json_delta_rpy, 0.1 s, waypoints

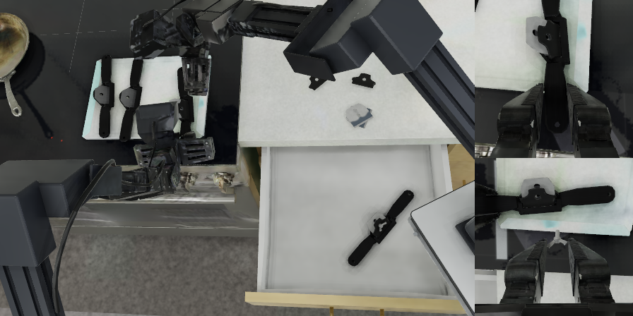R 510 -11 92, 15 26 -95, 92 -40 3, 22. L 446 63 28, 68 -28 -68, -38 -93 0, 24. Camera 2 3 850, 39 -2 -92, -42 -90 -16

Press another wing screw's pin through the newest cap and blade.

{"right": {"position": {"x": -2.5, "y": 23.2, "z": -16.0}, "rotation": {"roll": 0.0, "pitch": 1.9, "yaw": 2.5}, "grip": 0.29}, "left": {"position": {"x": -0.4, "y": -1.2, "z": 0.3}, "rotation": {"roll": 0.1, "pitch": 0.5, "yaw": 0.4}, "grip": 0.19}}
